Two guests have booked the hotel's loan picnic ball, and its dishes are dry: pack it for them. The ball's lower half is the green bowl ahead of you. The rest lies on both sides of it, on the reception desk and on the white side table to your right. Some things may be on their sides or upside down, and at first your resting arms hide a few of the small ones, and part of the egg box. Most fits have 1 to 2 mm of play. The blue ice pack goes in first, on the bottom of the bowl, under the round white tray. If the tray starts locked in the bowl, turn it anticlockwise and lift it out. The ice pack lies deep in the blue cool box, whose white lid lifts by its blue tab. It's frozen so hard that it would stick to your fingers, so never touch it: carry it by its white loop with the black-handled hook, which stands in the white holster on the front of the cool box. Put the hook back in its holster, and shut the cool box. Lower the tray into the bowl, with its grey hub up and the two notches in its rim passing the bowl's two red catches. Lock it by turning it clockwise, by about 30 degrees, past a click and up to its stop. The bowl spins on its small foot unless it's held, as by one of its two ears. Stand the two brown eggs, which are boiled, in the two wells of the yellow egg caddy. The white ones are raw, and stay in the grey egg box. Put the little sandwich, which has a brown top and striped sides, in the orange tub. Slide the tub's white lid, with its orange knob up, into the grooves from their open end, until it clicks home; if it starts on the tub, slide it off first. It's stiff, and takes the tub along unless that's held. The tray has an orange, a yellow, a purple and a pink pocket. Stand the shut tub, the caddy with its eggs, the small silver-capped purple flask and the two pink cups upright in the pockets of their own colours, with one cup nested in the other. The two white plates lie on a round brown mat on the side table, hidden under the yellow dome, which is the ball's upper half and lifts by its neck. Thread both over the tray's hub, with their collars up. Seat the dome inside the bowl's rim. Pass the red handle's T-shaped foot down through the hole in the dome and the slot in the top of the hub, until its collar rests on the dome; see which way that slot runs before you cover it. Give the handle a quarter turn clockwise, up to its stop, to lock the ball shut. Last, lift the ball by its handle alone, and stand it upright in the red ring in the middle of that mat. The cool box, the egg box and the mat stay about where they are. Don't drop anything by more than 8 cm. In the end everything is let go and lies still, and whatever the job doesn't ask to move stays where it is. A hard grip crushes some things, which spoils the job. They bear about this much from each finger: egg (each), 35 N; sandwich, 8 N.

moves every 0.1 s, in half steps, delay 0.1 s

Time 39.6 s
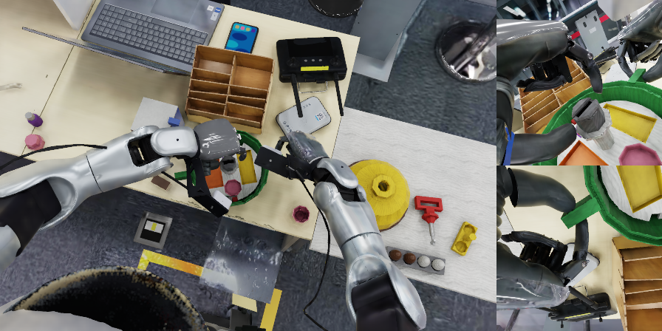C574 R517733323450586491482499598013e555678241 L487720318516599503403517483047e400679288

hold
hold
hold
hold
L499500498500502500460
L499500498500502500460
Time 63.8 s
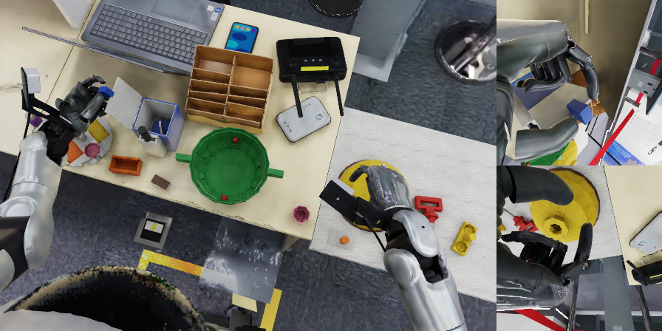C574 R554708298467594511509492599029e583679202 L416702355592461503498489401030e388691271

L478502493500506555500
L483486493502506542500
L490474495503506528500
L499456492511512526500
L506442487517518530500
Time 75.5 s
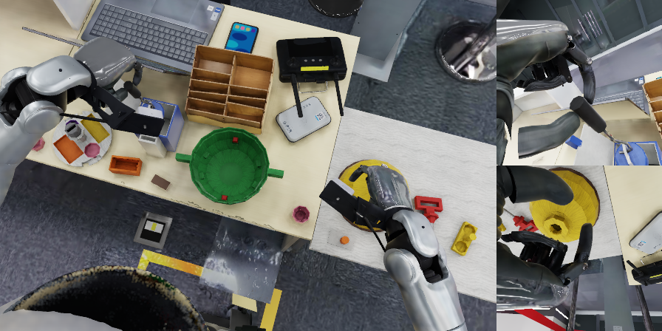C574 R554708298467594511509492599030e583679202 L441677343503599513430512430017e375673289

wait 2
L515502488499504498490
L530504477499506498490
L556506460499512496490
L573510447498516494490
L580510443497516492490
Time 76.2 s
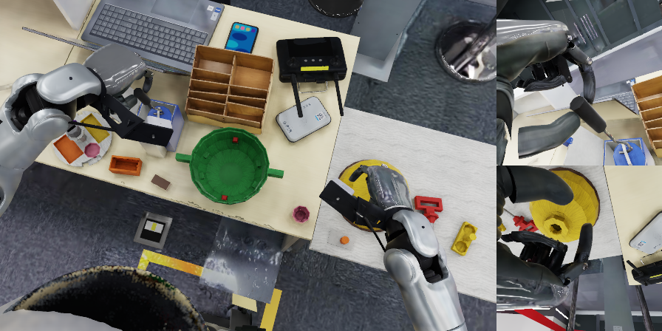C574 R554708298467594511509492599030e583679202 L450678337506599513425513435017e379675289

L578510445498516494490
L580508443498516494490
L580506443499516492490
L580508443499516492490
L578508445498516494490
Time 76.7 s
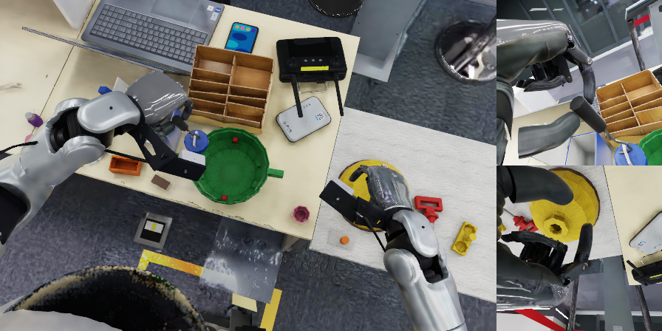C574 R554708298467594511509492599030e583679202 L467680325511599512419516444017e389679287

L568508453498514494490
L557510461498510494490
L538526474499506496490
L524544483
L509560490e497524473
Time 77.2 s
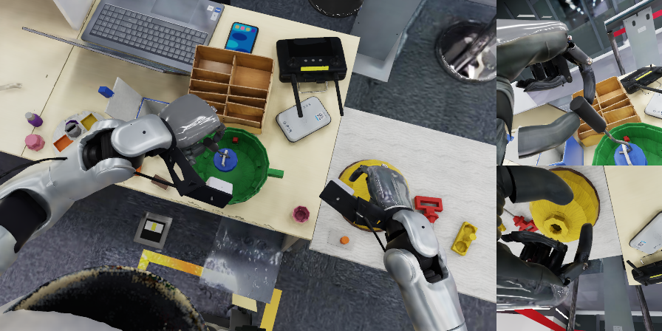C574 R554708298467594511509492599030e583679202 L481685315516598511415520452017e397682284

L502568495e492524471
L500566494
L499556496
L497532499
L497514499
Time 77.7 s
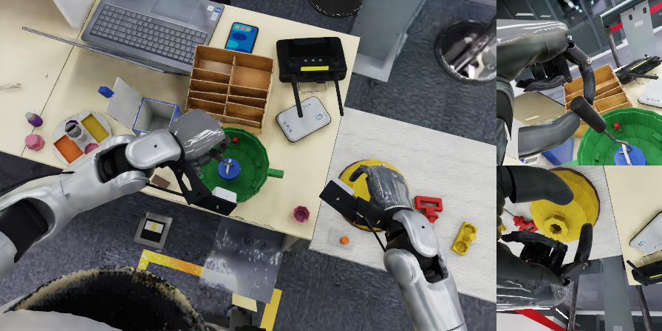C574 R554708298467594511509492599030e583679202 L481698315516598510415519452017e395685280

L500504500
L500504500
L499504498
hold
hold
hold
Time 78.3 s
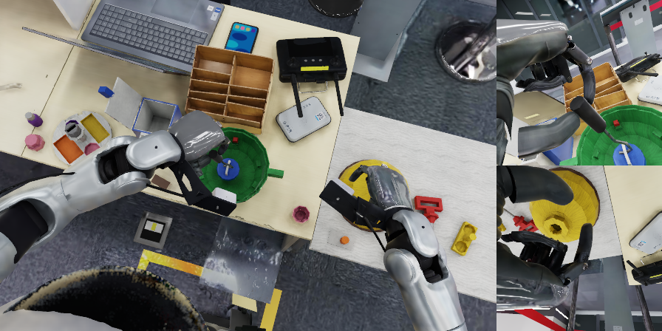C574 R554708298467594511509492599030e583679202 L481698315516598510415519452017e395685280

hold
L503512501499502498490
L504524505
L501532504
L501530502
L500530500
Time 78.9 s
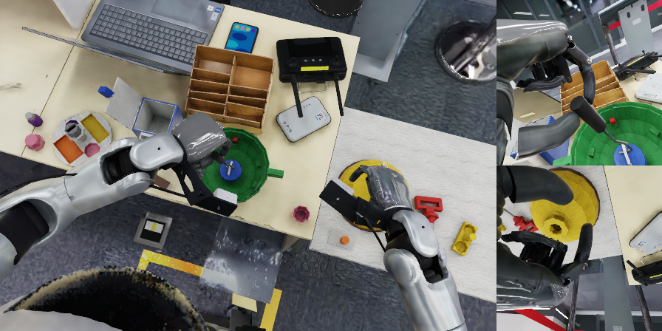C574 R554708298467594511509492599030e583679202 L482703315517598510414520452017e395686279

L498528501
L498526501
L498526501
L509516497
L521506493
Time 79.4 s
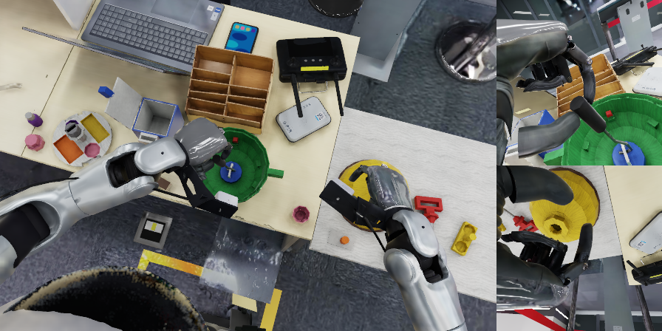C574 R554708298467594511509492599030e583679202 L482710315517598510414519452017e395687278

L531498491
L533496491
L521482495
L510470499
L503460503
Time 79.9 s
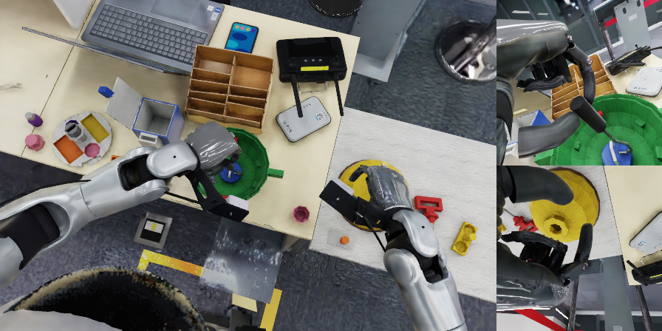C574 R554708298467594511509492599030e583679202 L487708314516598509414519452017e399686278

L503458501
L504442501
L504426501
L504428501
L504440501
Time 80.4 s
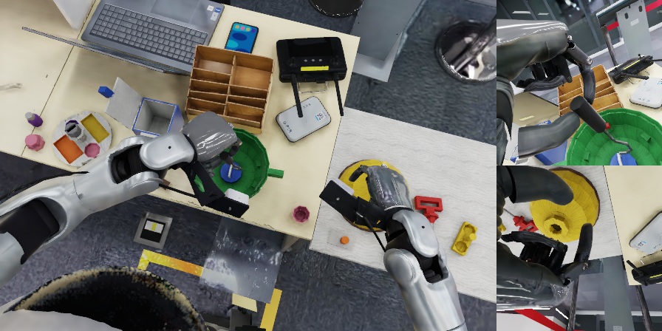C574 R554708298467594511509492599030e583679202 L487695314516598509414519452017e401685281

L504466501
L504484501
L502496499
L502496499
L502496499
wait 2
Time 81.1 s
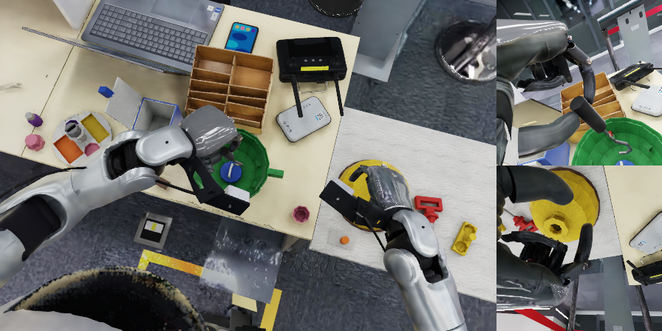C574 R554708298467594511509492599030e583679202 L488691314517598509414519452017e402683282

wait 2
L478496510498502501490
L458494519497500503490
L420492538497498510490
L396490547494498513490
L380488558494496513490
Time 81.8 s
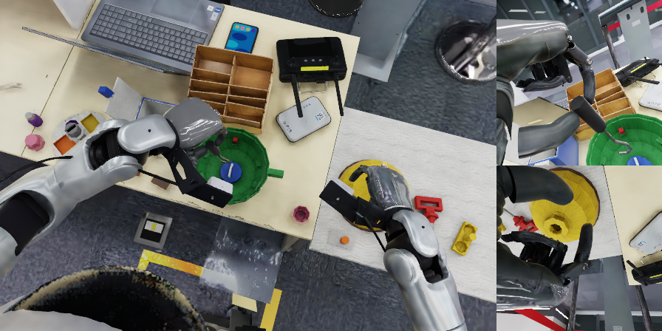C574 R554708298467594511509492599030e583679202 L475688319513599505413514452017e393681285

L380490556494496513490
L378490557494496515490
L378488557494496515490
L397490550496494512490
L415492542498494511490e436452511
